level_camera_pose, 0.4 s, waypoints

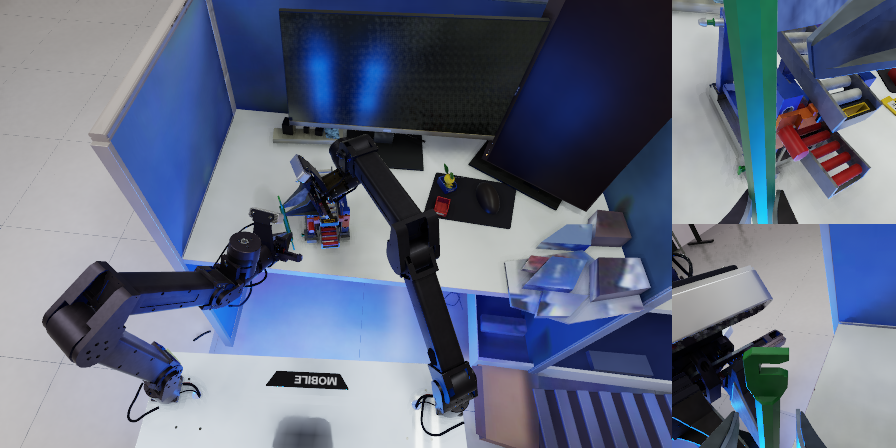R -87 748 543, -87 31 -38, -31 26 92, 26. L -97 815 513, 48 39 79, 88 -24 -41, 10. Camera 946, 2 83 56, 100 -3 0
R478687386413531462469526592026 L476704378548539579588476459010

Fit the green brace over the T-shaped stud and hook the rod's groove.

R490684396417554486493516598026 L476704378548539579588476459000
